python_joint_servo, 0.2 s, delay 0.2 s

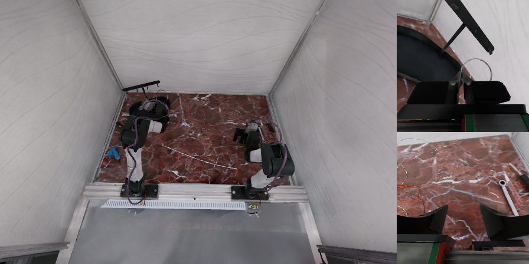R joints 0 90 16 52 1 3, 363 -302 41, 93 0 -36, -2 -100 -4, 89. L joints -16 119 61 52 -47 -49, 543 263 124, 85 52 -8, 42 -58 70, 4. Camera -191 -5 960, 52 -1 -85, 2 -100 2
right.servo_j([0.003, 1.571, 0.284, 0.912, 0.009, 0.049])
right.gripper.move(0.089)
left.servo_j([-0.287, 2.080, 1.067, 0.905, -0.818, -0.857])
left.gripper.move(0.004)

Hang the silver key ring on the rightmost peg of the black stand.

left.servo_j([-0.377, 2.292, 1.272, 1.109, -1.229, -1.224])
left.gripper.move(0.000)
